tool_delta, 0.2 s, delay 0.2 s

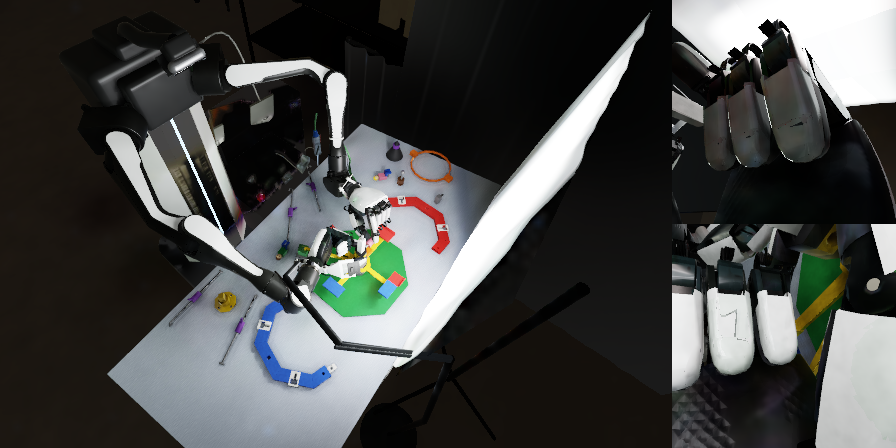R 69 901 481, 79 61 10, 11 2 -99, 31, tips 39 95 68, 40 40 73, 23 74 8, 39 72 -5, 53 72 -17. L 101 902 523, -17 38 -91, 57 -71 -41, 15, tips 31 -92 69, 31 -50 72, 20 -74 9, 32 -73 -5, 47 -73 -20. Camera 1024, 0 84 54, 100 0 0

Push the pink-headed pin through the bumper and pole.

R499502501500500500517t500503501i500498501 L499500501500500500485t500500500i500500500r500500500
